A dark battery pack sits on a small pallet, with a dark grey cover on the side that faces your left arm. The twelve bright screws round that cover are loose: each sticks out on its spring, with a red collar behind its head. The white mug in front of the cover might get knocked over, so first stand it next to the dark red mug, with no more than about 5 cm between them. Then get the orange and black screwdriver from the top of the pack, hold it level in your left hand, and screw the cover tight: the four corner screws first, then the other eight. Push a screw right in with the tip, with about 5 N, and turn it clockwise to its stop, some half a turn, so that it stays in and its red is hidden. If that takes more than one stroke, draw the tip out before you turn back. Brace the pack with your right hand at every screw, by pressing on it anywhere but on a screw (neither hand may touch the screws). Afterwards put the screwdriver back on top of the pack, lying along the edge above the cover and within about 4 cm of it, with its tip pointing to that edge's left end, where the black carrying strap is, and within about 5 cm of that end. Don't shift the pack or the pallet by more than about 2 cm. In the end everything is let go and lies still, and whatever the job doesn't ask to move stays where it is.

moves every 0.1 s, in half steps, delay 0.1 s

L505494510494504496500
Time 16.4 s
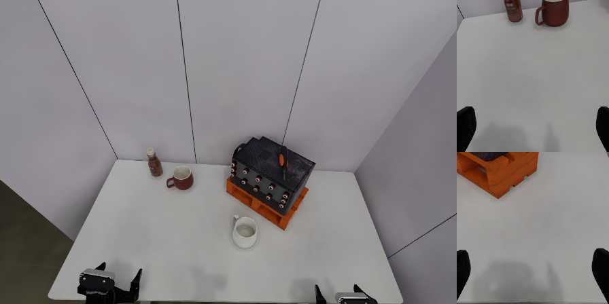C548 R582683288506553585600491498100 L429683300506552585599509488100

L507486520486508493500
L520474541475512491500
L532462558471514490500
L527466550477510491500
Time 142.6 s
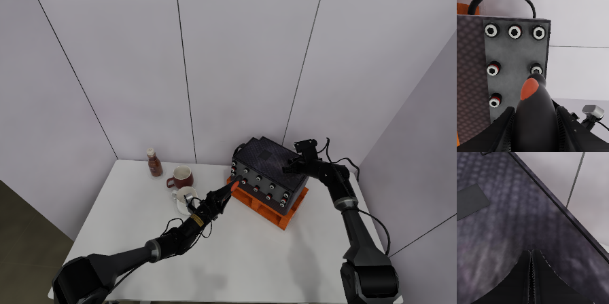C548 R563661386474563573594501533000 L506667357565500576519403484032

R500516498 L502500502585494619490
R500516498 L502500502585494617490
R500516498 L502502502585494617490
R500516498 L502502502585494617490
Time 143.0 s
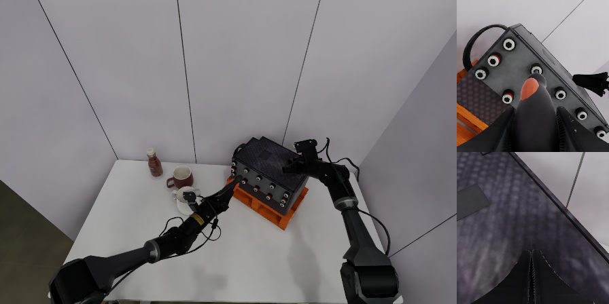C548 R563661386474563573594501533000 L505666357563504578565443450032

R500516498 L502502502585494617490
R500516498 L502502502583494617490
R500516498 L500502504583494617490
R500516498 L500502504585494617490
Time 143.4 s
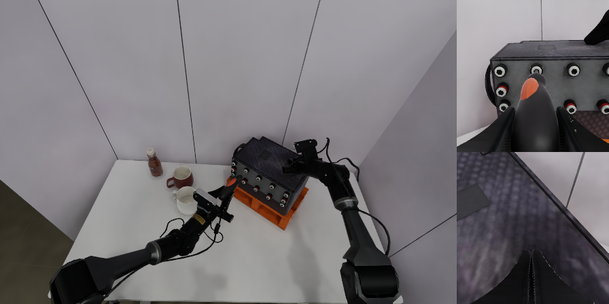C548 R563661386474563573594501533000 L506666357558505581579521442032

R500516498 L500502504585494617490
R500516498 L500504504585494615490
R500516498 L500504504587494615490
R500516498 L500504504587494615490
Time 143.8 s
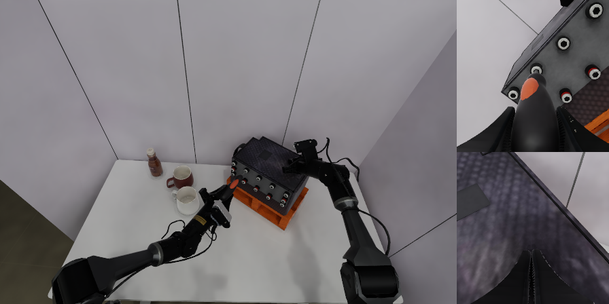C548 R563661386474563573594501533000 L506666357555502583535590475032

R500516498 L500502504587492615490
R500516498 L500504504559494579490
R500516498 L500504504532496540490
R500516498 L487504489511498513490
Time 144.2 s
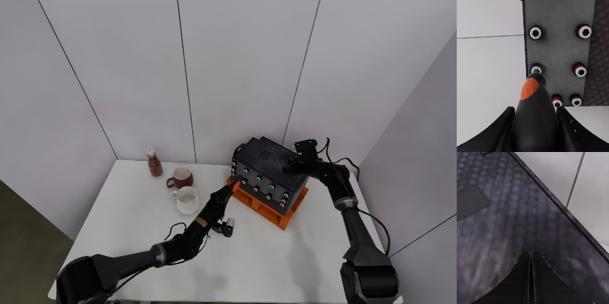C548 R563661386474563573594501533000 L506666357554499584495600504032

R500516498 L474504471
R500516498 L472508476493506488490
R500518498 L475506485482512475490
R500516498 L461512510476516463490
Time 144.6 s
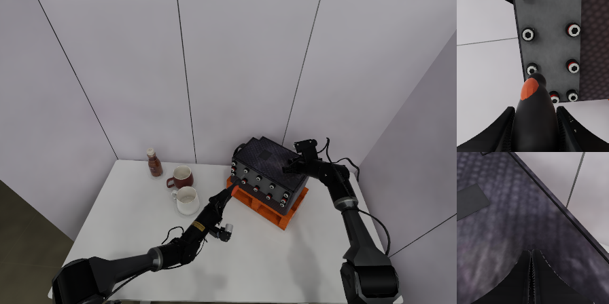C548 R563661386474563573594501533000 L504668354557499582497600503032

R500516498 L447522525476516463490
R500516498 L449528523478514471490
R500516498 L457526519480514475490
R500518498 L461522518485512477490
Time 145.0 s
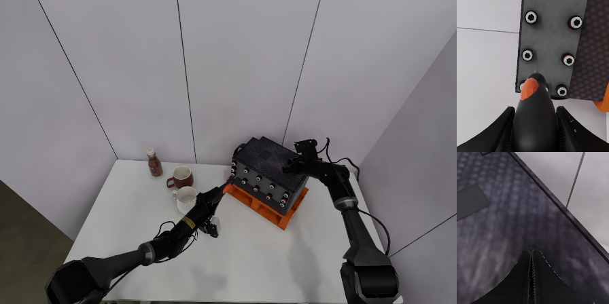C548 R563661386474563573594501533000 L496671359562499578514598490032

R500516498 L465520516487510479490
R500516498 L469520514487508483490
R500516498 L473518510489506485490
R500516498 L478514505491506487490
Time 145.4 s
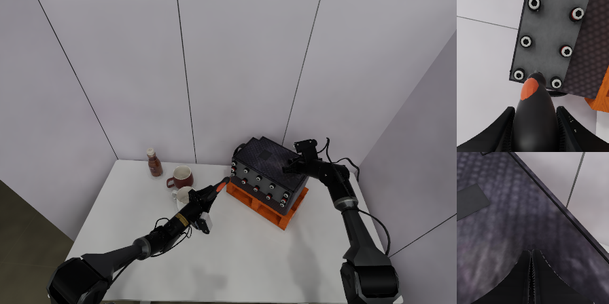C548 R563661386474563573594501533000 L492673361565499576521597484032

R500516498 L486510501463506456490
R500516498 L490506499435506424490
R500516498 L492504496412506399490
R500516498 L492504498405508389490
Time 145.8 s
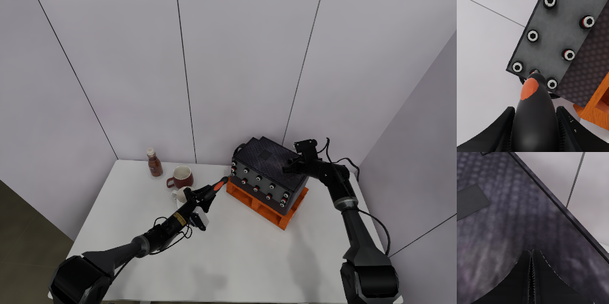C548 R563661386474563573594501533000 L491674362566498575553572455032

R500516498 L492506498401508388490
R500516498 L492506496401508388490
R500516498 L492506496401508388490
R500516498 L492506496401506388490
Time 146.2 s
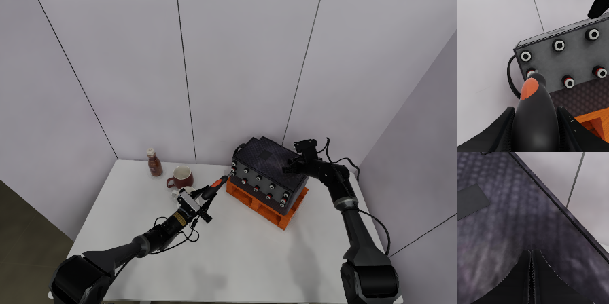C548 R563661386474563573594501533000 L491674362566498575575499434032

R500516498 L492504496401506388490
R500516498 L492504498401506388490
R500516498 L492504498401506388490
R500516498 L492504498401506388490
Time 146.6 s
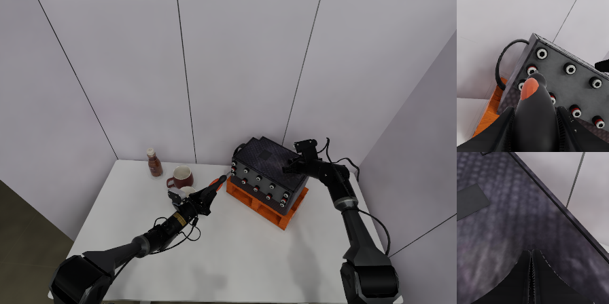C548 R563661386474563573594501533000 L491674362566498575550426454032

R500516498 L492504496403506388490
R500516498 L492504496403506390490
R500516498 L498502500427506416490
R500516498 L502500504450504443490
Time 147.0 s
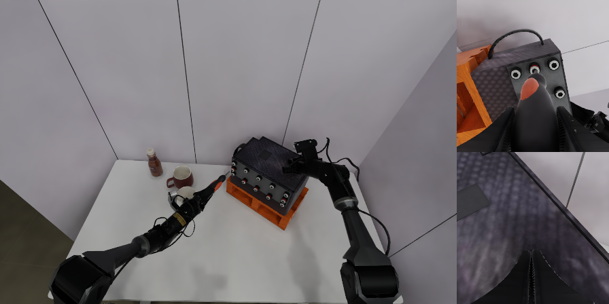C548 R563661386474563573594501533000 L490675363566498575501400497032

R500516498 L504500506470502466490
R500516498 L509498510479500477490
R500516498 L509498510483500483490
R500516498 L504500508489500489490
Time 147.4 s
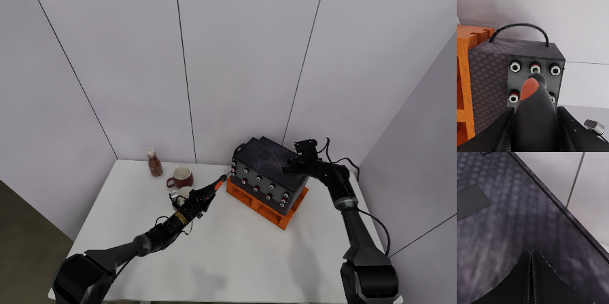C548 R563661386474563573594501533000 L492674364566498575489401507032

R500516498 L500502504494500492490
R500516498
R500516498
R500516498 L496498500
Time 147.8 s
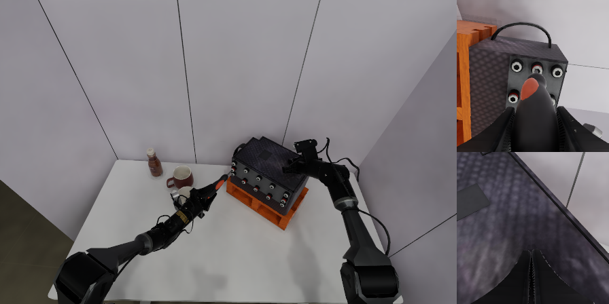C548 R563661386474563573594501533000 L493675364566499575487401510032

R500516498 L496498500
R500516498 L496498500
R500516498 L496498500
R500516498
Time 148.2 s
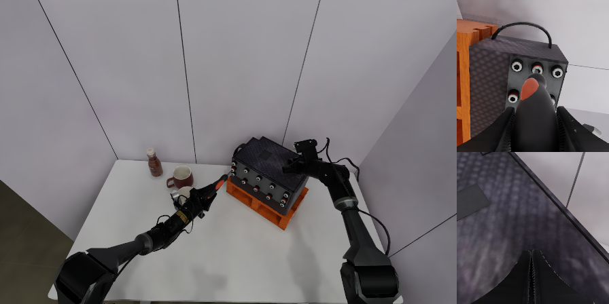C548 R563661386474563573594501533000 L493675364566499575486402511032

R500516498 L500498502
R500516498 L504500502
R500516498 L506500504
R500516498 L506500506
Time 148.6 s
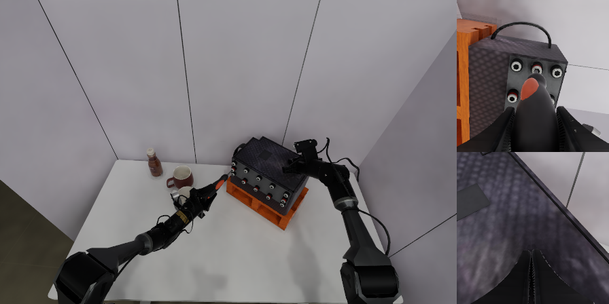C548 R563661386474563573594501533000 L493675364566499575486402511032

R500516498 L506498506
R500516498 L506496502
R500518498 L504496502
R500516498 L504498502
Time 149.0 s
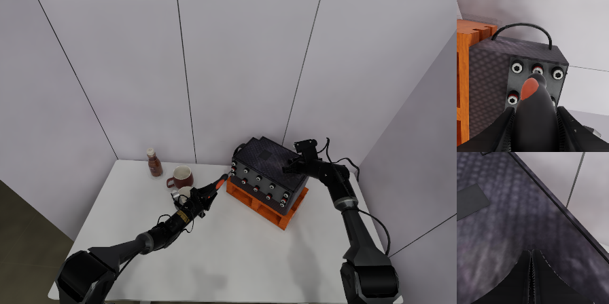C548 R563661386474563573594501533000 L493675365566499575485402511032

R500516498 L504498502
R500516498 L504498500
R500516498 L504498500
R500516498
R500516498
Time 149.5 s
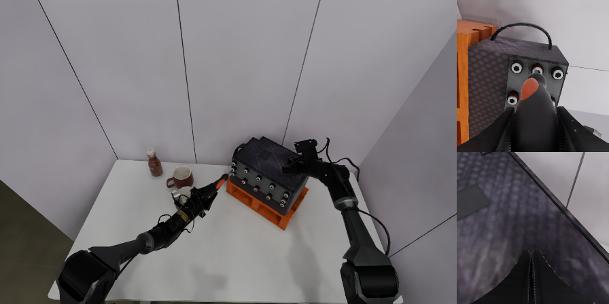C548 R563661386474563573594501533000 L493675365566498575486402510032

R500516498
R500516498
R500516498 L502498500
R500518498
R500516498 L502498500
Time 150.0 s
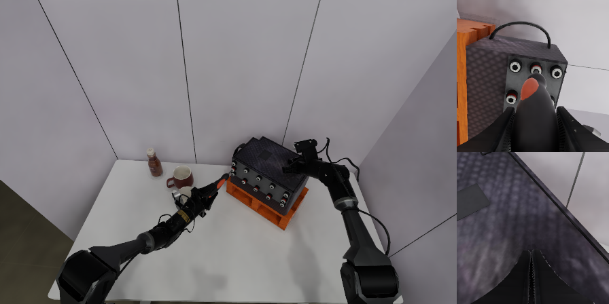C548 R563661386474563573594501533000 L494674365566498575486402510032

R500516498 L502496500
R500516498 L502496498
R500516498 L504496498
R500516498 L504496502
R500516498 L504498506
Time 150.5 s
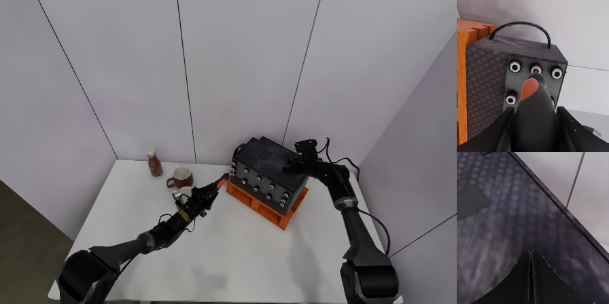C548 R563661386474563573594501533000 L494674365566498575486402510032

R500516498 L504498506498500498490
R500516498 L504500506
R500516498 L504500504
R500516498
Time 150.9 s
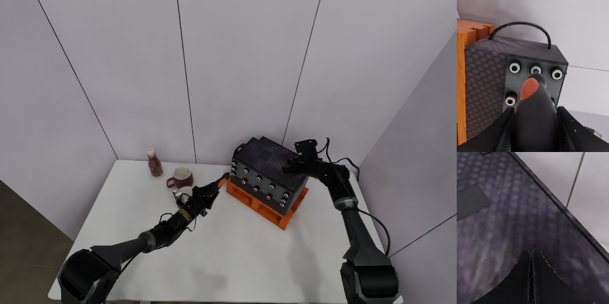C548 R563661386474563573594501533000 L494674366566498575486402510032

R500516498
R500516498
R500516498
R500516498
R500518498
R500516498
R500516498 L502500502528498536490
R500516498 L502500502557496575490
R500518498 L502500502578496603490
R500516498 L500500502585494615490
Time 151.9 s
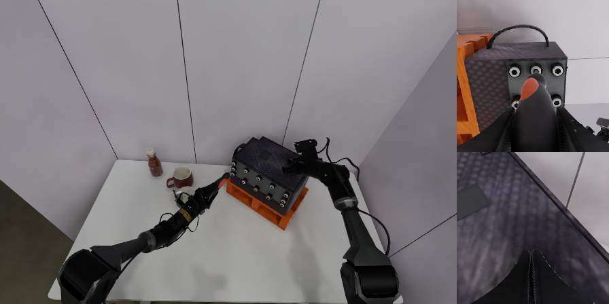C548 R563661386474563573594501533000 L495674366566500576516402487032

R500516498 L500500502587494619490
R500516498 L500500502587494619490
R500516498 L500502502587494619490
R500516498 L500502502587494617490
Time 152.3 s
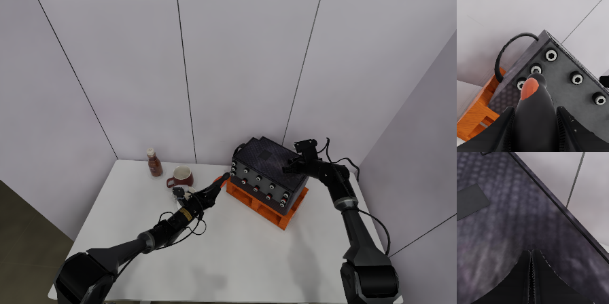C548 R563661386474563573594501533000 L494674366563505577568449448032

R500516498 L500502502587492617490
R500516498 L500500502587492617490
R500516498 L500500502587492617490
R500516498 L500500502587492617490
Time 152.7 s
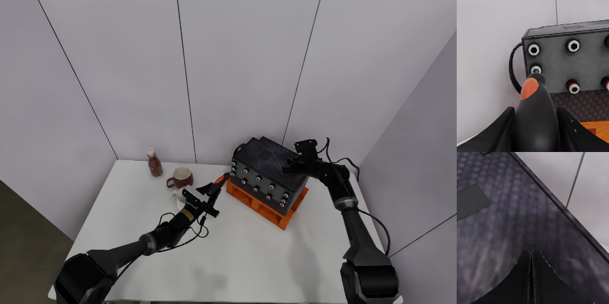C548 R563661386474563573594501533000 L495674366558505581574539445032

R500516498 L500500502587494617490
R500516498 L500500502587494617490
R500516498 L500502502589494615490
R500516498 L500502502589494615490
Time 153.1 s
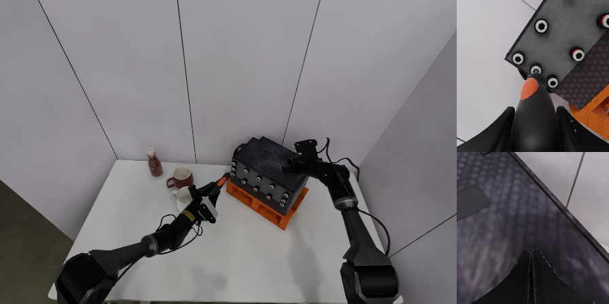C548 R563661386474563573594501533000 L495674366556503583534591474032

R500516498 L500500502589494613490
R500516498 L500500502589494613490
R500516498 L500502502561496576490
R500516498 L498500504532496540490
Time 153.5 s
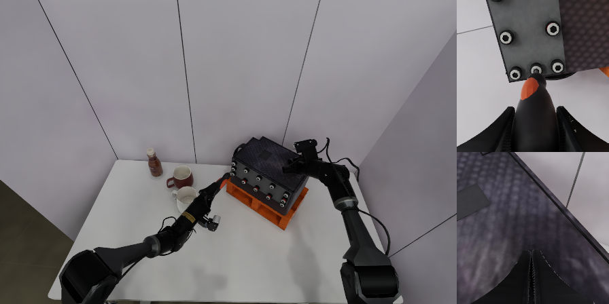C548 R563661386474563573594501533000 L495674366555497583475595520032

R500518498 L487502487511498511490
R500516498 L474504469
R500516498 L484510465491508489490
R500516498 L496514468483518477490
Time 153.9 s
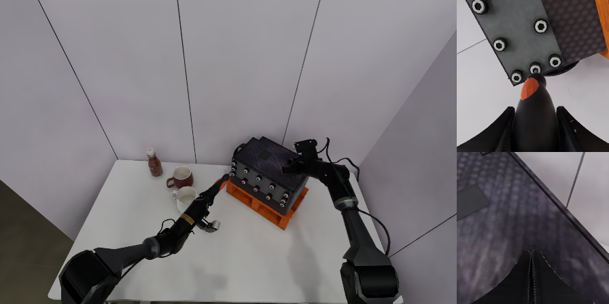C548 R563661386474563573594501533000 L493675363556497583470592523032

R500516498 L518524467480520473490
R500516498 L528530462483518477490
R500516498 L526536464485512481490
R500516498 L524536466487510485490
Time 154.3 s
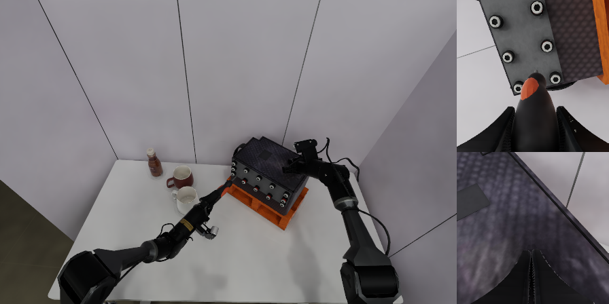C548 R563661386474563573594501533000 L497678358563496577483597518032

R500516498 L518532473489508487490
R500518498 L513528479489506489490
R500516498 L509522483489504491490
R500516498 L501516490464504460490
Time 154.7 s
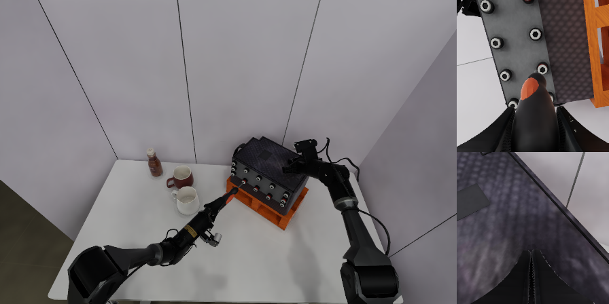C548 R563661386474563573594501533000 L501681354566496575489598516032

R500516498 L498514494436506428490
R500516498 L494512496414508405490
R500518498 L492510496406510395490
R500516498 L492510496403510394490
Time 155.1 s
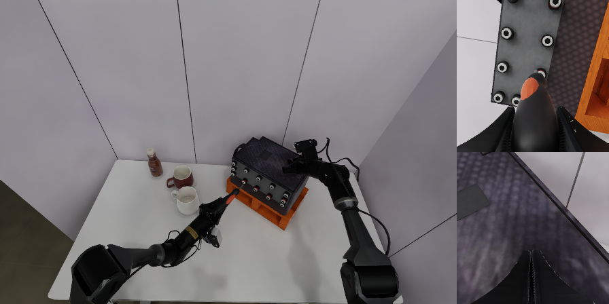C548 R563661386474563573594501533000 L502681354566495575531593479032

R500516498 L494510496401510394490
R500516498 L494510496403510394490
R500518498 L494512496403510394490
R500516498 L494512496403510394490
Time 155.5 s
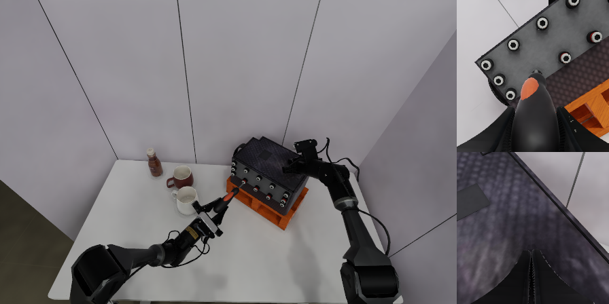C548 R563661386474563573594501533000 L501681354566495575570540441032

R500516498 L494512496403512394490
R500516498 L494510496403512394490
R500516498 L494510496403510394490
R500516498 L494510496404510396490
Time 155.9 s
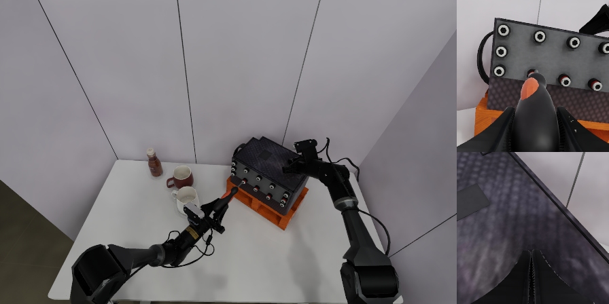C548 R563661386474563573594501533000 L501681354566495575569463437032

R500516498 L494510494404512396490
R500516498 L494510494404510396490
R500516498 L494510494404510396490
R500516498 L494510494406510395490
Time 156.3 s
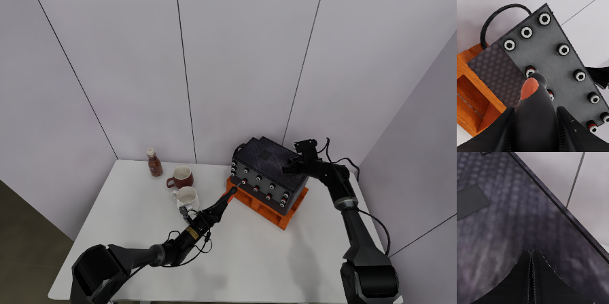C548 R563661386474563573594501533000 L501682354566495575520405477032

R500516498 L494510494406510395490
R500516498 L498508498427508422490
R500516498 L502508502449506447490
R500516498 L506506506468502468490
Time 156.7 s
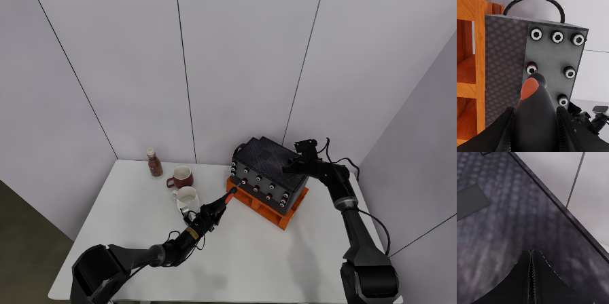C548 R563661386474563573594501533000 L502682354566495575478403513032

R500516498 L508506508479502479490
R500516498 L511508509483500485490
R500516498 L506510506487500491490
R500516498 L502508504490500497490
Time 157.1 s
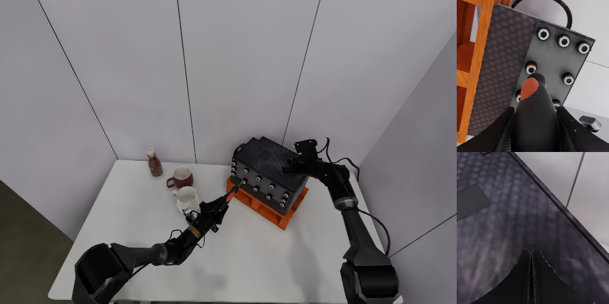C548 R563661386474563573594501533000 L503681356566495575470407520032

R500516498 L498508500494500498490
R500516498 L498508500
R500516498 L498506500
R500516498 L498506500
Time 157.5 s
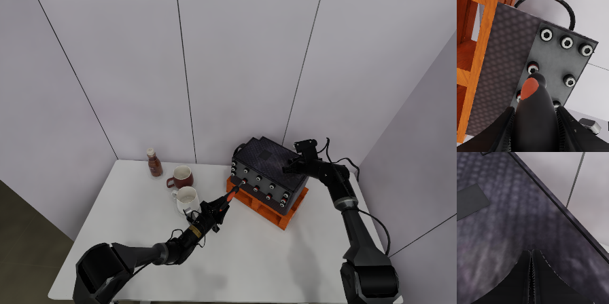C548 R563661386474563573594501533000 L503682356566496575470407521032

R500516498 L498506500
R500516498 L498506500
R500516498 L498506500
R500516498 L498504500
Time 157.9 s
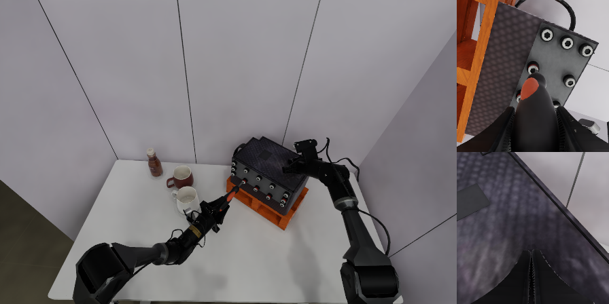C548 R563661386474563573594501533000 L503682356566496575469407521032

R500516498 L498504500
R500516498 L498504500
R500516498 L498504500
R500516498 L498504500
R500516498
R500516498
R500516498
R500516498
R500516498
R500516498
R500516498 L504500502
R500516498 L506500502500502502490
R500516498 L508498504
R500516498 L508496506
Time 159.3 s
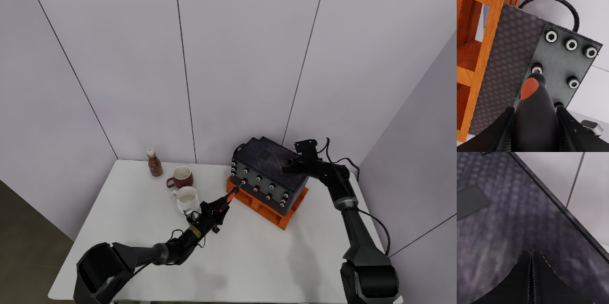C548 R563661386474563573594501533000 L503683356566498575471407523032

R500516498 L508492506
R500516498 L506488506
R500516498 L506486504
R500516498 L506486502
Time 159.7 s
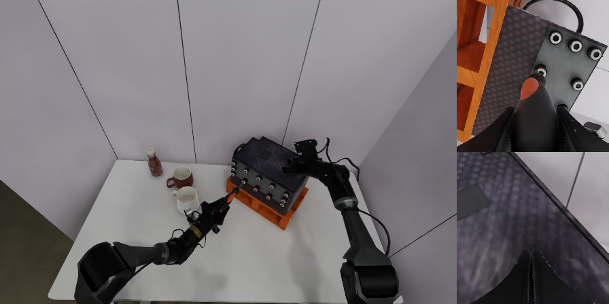C548 R563661386474563573594501533000 L504684356566499575471407524032

R500516498 L506486502
R500516498 L506486502
R500516498 L504488502
R500516498 L504492502
R500516498 L502492500
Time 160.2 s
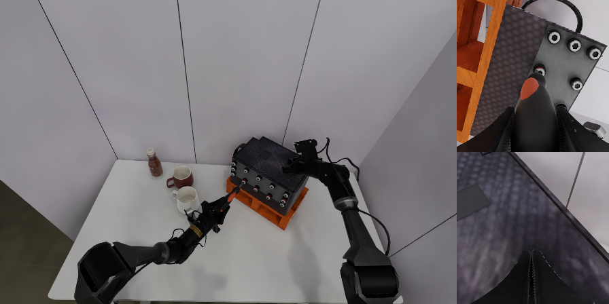C548 R563661386474563573594501533000 L504683356566498575471407523032

R500516498 L502494500
R500516498 L502496500
R500516498 L500496500
R500516498
R500516498
R500516498
R500516498 L500496500
R500516498 L502496500
R500516498 L502494502
R500516498 L502494502502500498490
R500516498 L500494502
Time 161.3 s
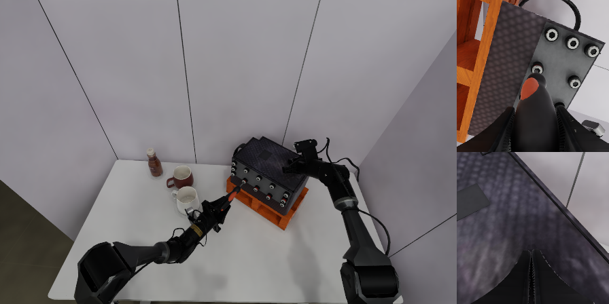C548 R563661386474563573594501533000 L505682357566497575470407522032

R500516498 L500496502
R500516498 L500494502
R500518498 L502494502
R500518498 L504496504
R500516498 L504496506
R500516498 L504498506
R500516498 L504498506
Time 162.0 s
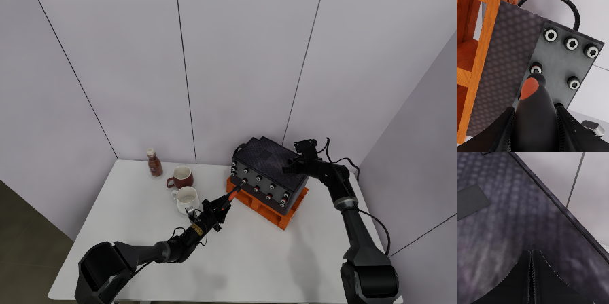C548 R563661386474563573594501533000 L505682357566497575470407522032

R500518498 L502496504
R500516498 L502498504
R500516498
R500516498
R500516498
R500518498
R500516498
R500516498
R500516498 L502498500528498536490
R500516498 L502498502559496575490
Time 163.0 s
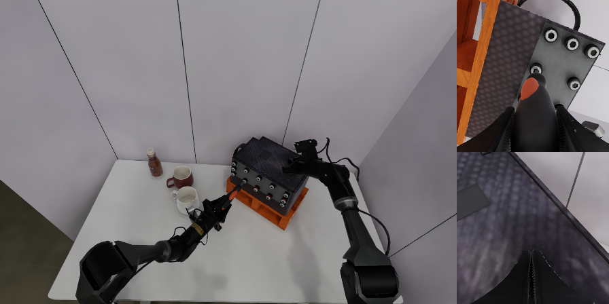C548 R563661386474563573594501533000 L505682357566497575473406520032

R500516498 L502498502580494605490
R500516498 L502498502587492619490
R500516498 L502498502589492621490
R500516498 L500500502589492621490
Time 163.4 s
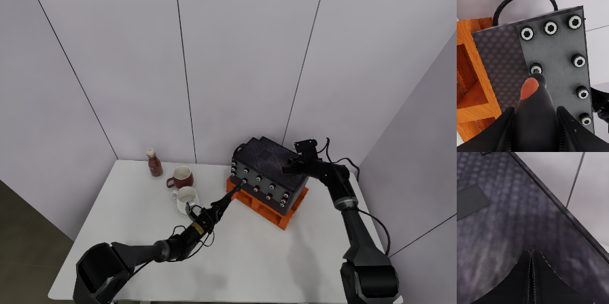C548 R563661386474563573594501533000 L505682357566502575532409474032

R500516498 L500500502587492619490
R500516498 L500500502587492619490
R500516498 L500500502587490619490
R500516498 L500500502587490621490
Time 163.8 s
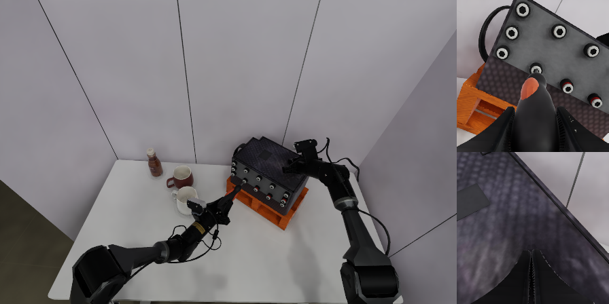C548 R563661386474563573594501533000 L505682357562506578578480440032

R500516498 L498500502587490619490
R500516498 L498500502587490619490
R500516498 L498500504587490619490
R500516498 L498500504587490619490
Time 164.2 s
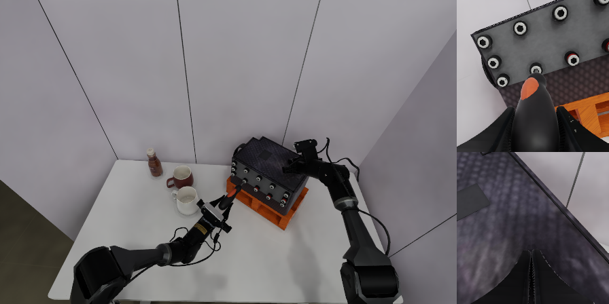C548 R563661386474563573594501533000 L506682357557505582569551448032

R500516498 L498500504587490617490
R500516498 L498500504587490617490
R500516498 L496500504589490617490
R500516498 L496500504589490617490
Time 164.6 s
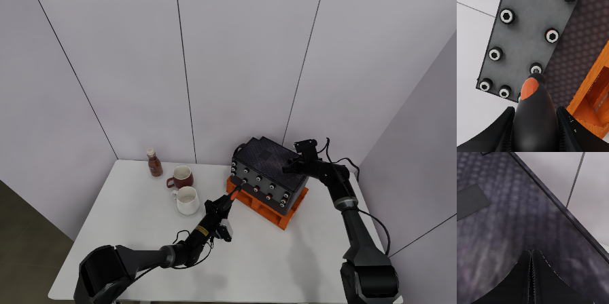C548 R563661386474563573594501533000 L506682357554500584508600495032

R500518498 L496500504561494578490
R500516498 L498500504532496540490
R500516498 L485502487511498511490
R500516498 L472502470
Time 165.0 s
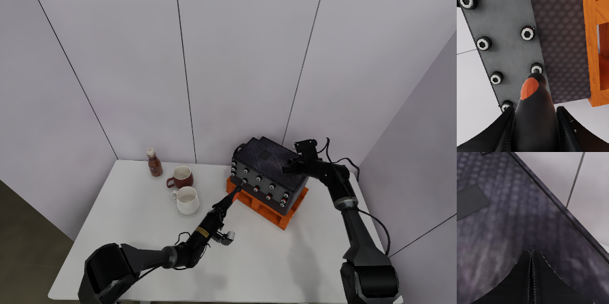C548 R563661386474564573594501533000 L505682357554497584483597515032

R500518498 L478502469495510490490
R500516498 L488504473487520481490
R500516498 L514510467483524477490
R500516498 L526514460483520481490
